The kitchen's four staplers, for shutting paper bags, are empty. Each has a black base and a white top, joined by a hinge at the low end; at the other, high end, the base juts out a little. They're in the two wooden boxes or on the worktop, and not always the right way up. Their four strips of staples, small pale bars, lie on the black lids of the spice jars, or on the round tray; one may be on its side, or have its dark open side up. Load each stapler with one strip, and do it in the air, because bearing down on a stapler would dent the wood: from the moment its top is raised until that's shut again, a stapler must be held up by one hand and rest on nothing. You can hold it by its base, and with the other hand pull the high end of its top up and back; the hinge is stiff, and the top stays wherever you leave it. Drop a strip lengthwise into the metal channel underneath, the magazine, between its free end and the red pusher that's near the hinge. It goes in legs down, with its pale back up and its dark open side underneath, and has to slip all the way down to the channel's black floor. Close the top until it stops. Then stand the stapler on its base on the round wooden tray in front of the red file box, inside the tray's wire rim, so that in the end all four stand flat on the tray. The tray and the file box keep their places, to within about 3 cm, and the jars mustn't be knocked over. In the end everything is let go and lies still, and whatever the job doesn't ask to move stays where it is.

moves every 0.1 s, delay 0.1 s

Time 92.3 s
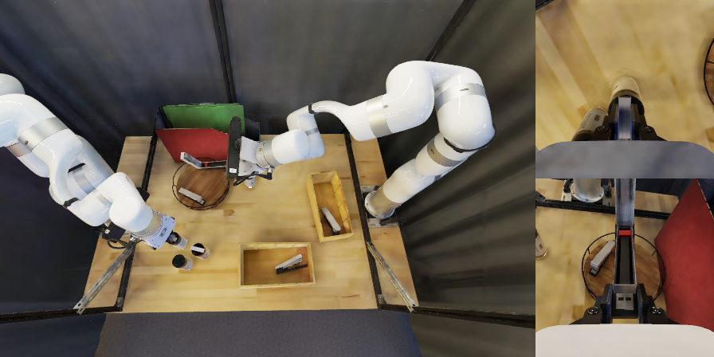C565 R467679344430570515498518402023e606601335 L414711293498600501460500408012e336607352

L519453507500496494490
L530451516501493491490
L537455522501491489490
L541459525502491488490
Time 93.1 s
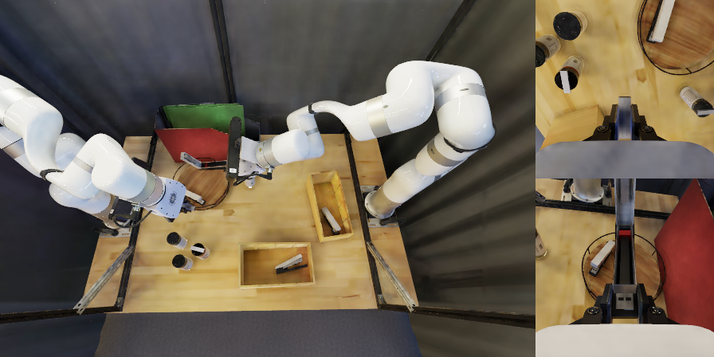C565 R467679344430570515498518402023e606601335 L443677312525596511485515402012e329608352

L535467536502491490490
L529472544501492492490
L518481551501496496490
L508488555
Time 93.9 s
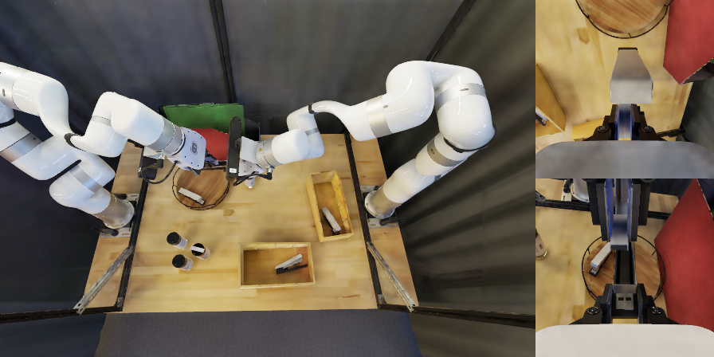C565 R467679344430570515498518402023e606601335 L457667342536592516497518402012e328607350

L502508503
L500503501
hold
hold
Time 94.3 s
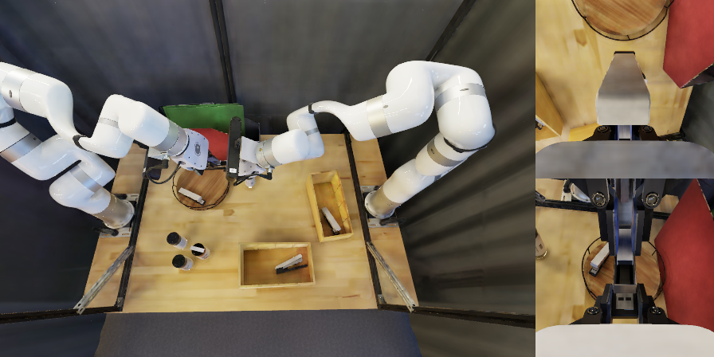C565 R467679344430570515498518402023e606601335 L458669342535592516497518402012e329607350

L500502500
L501503500
L501503500
L500503501
L500503501
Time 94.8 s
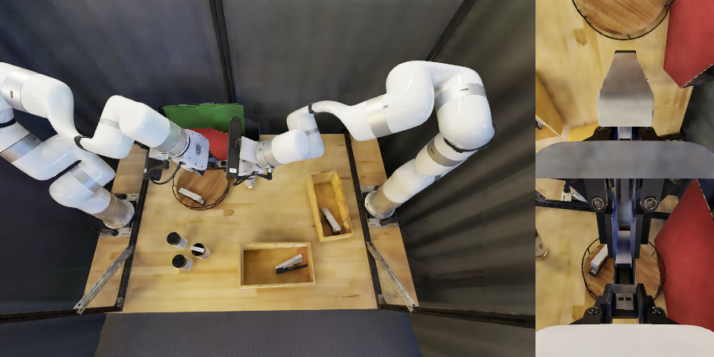C565 R467679344430570515498518402023e606601335 L458670342535592516497518402012e329607350

L501503501
L501503501
L501504501
L500500500
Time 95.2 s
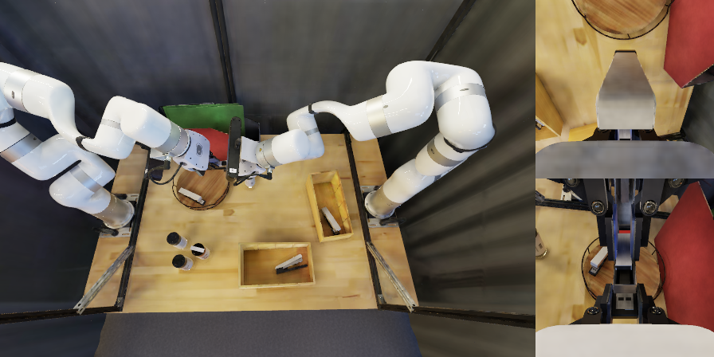C565 R467679344430570515497518402023e606601335 L459670342536592516497518402012e330607350

L500500500
hold
hold
hold
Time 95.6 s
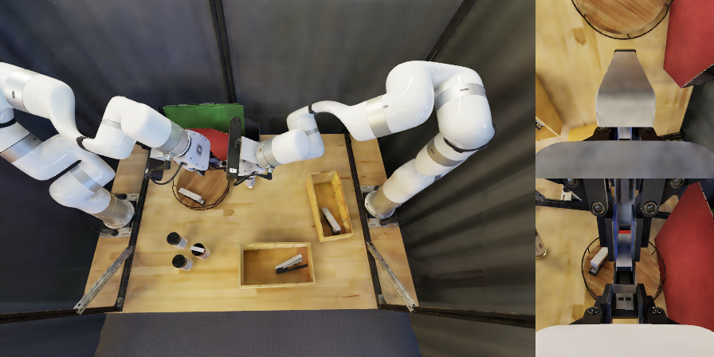C565 R467679344430570515497518402023e606601335 L459670342535592516497518402012e330607349

hold
L500501500500500500514
L500501500500500500510
L500501500500500500508
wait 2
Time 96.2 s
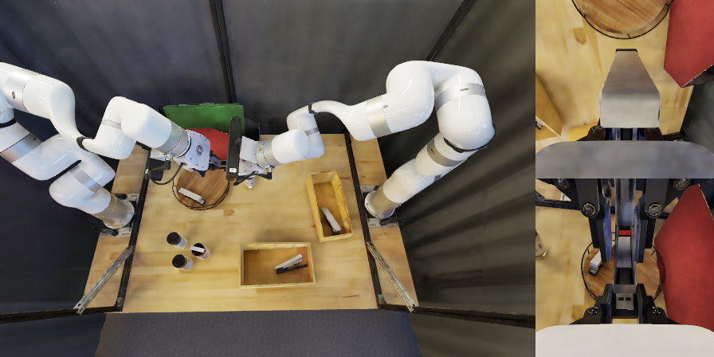C565 R467679344430570515497518402023e606601335 L459670342535592516497518402021e330607350

hold
L498491499
L497481497
L495464493500500499495
L490453492500500498495
